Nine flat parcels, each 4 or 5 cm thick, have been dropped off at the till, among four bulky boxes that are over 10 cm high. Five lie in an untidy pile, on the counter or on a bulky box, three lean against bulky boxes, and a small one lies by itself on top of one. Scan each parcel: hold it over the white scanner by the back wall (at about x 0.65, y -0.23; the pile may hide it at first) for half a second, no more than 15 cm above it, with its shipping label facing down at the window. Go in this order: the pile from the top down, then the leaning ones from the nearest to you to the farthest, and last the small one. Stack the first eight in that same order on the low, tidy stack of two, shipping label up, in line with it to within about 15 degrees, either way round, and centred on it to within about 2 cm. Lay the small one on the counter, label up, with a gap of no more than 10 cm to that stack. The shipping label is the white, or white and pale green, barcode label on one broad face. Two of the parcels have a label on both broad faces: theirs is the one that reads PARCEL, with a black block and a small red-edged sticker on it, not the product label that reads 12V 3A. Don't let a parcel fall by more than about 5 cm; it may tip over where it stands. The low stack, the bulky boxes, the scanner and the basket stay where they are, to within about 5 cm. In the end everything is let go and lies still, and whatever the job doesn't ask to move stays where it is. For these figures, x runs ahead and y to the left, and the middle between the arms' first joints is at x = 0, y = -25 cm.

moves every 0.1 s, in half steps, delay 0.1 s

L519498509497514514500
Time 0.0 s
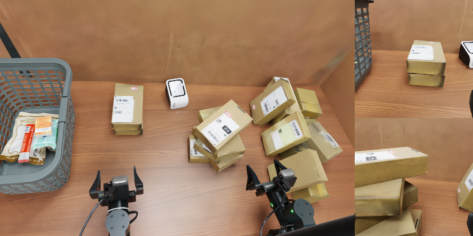C557 R593682328475494597596507526103 L472684316482500598598499518103

L539498521492526530500
L574496537490548553493
L601492547493566574493
L621484550500580586492
L629476549510588593495
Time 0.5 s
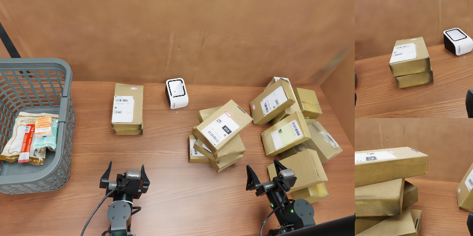C557 R593682328475494597596507526103 L481685323503505600597522496096

L633468547526592594493
L635468545538594593495
L636472541552594588493
L634472539563592582495
L628476536573588577500
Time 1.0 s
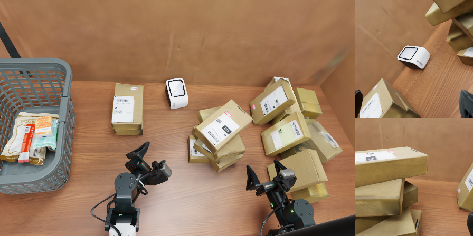C557 R593682328475494597596507526103 L504682336551507585558570459084

L624476532584586570500
L616478530590580560500
L611484523595574552500
L595486518572554537500
L581490515547536523500
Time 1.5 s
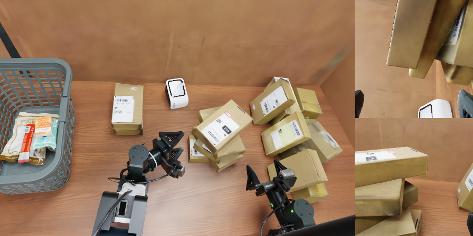C557 R593682328475494597596507526103 L527680346585501553509598485083

L552486505529520512500
L526488504518510505500
L510490501512506503500
L508490503508506503500
L508490503508506501500
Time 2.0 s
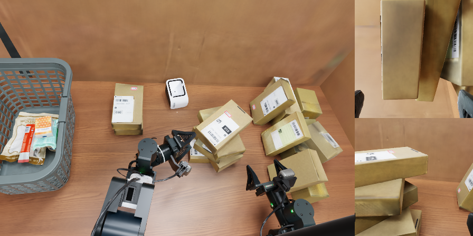C557 R593682328475494597596507526103 L534680347589500545501600497083

L508490503506506500500
L506494500504504500500
L506494498
L504498498
hold
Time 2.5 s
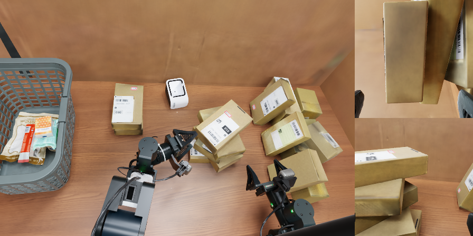C557 R593682328475494597596507526103 L535678347590500543500600500083

hold
hold
L505494520
L511488541
L527492544
L540498537
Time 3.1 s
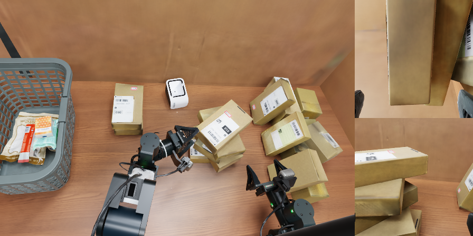C557 R593682328475494597596507526103 L537677351591499542501600501083

L544504531
L540506535496492500500
L522506528498490500500
L505506520496490500500
L495506514496492500500
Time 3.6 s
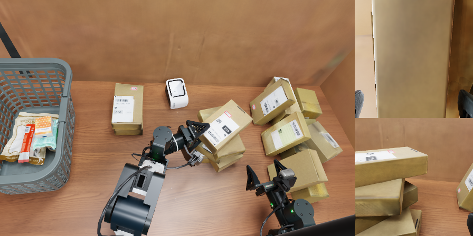C557 R593682328475494597596507526103 L546676354592499539501600502083

L493504512498492500500
L493504512496494500500
L493506510496494500500
L495504508498494500500
L496504506
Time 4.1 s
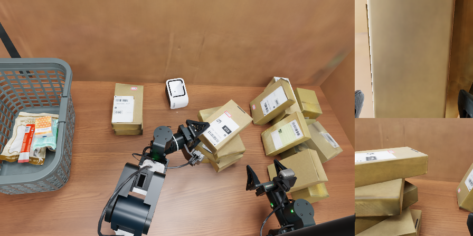C557 R593682328475494597596507526103 L546677355591499541500600501083

L498502504
hold
hold
hold
hold
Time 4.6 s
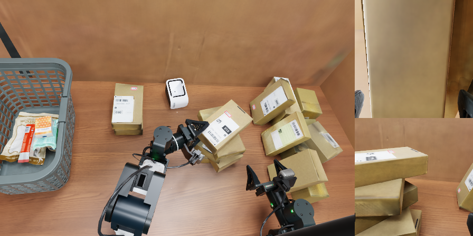C557 R593682328475494597596507526103 L545677356590499543500600501083

L500502498498502500479
L502502500498502500479
L504502500498502500471
L504500500500500500480
L504498502500500500472
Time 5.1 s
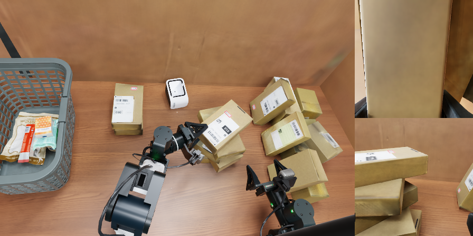C557 R593682328475494597596507526103 L545677356590499543501600500048

L506500502500500500481
L506498500500500500460
L506496500500502500460
L506474500500502500460
L506452500
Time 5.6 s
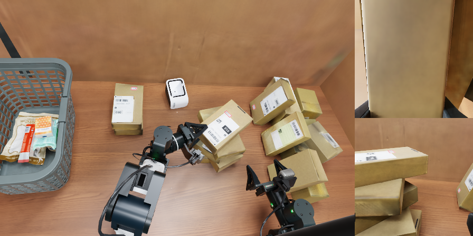C557 R593682328475494597596507526103 L546677357590500543500600500043

L495430508489496485490
L487412515482490471490
L474402536461486449490
L463392552446482432490
L454396559431484419490
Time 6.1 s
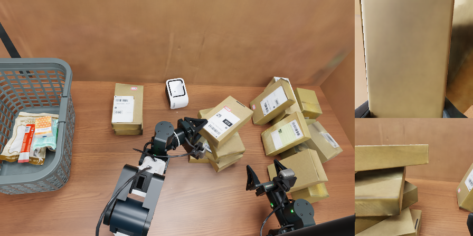C557 R593682328475494597596507526103 L545672361589497546513597482043

L450418563419486415490
L452444561410490412490
L456458559408494410490
L458462555410496406490
L458462553412496404490
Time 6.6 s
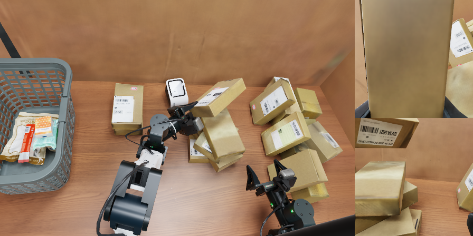C557 R593682328475494597596507526103 L536665373578485560557557441043

L459466551414496402490
L459468551418496400490
L459474549420496399490
L459478549425496397490
L459484549427494395490
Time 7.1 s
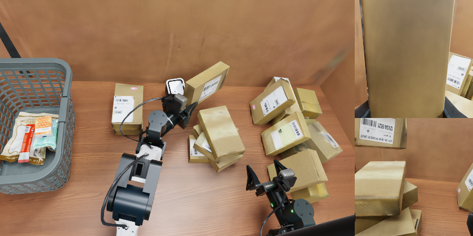C557 R593682328475494597596507526103 L530669382566484574570477433043

L459490549431494393490
L457504551435490392490
L454518555437488390490
L458550557447480396490
L460572558454474405490
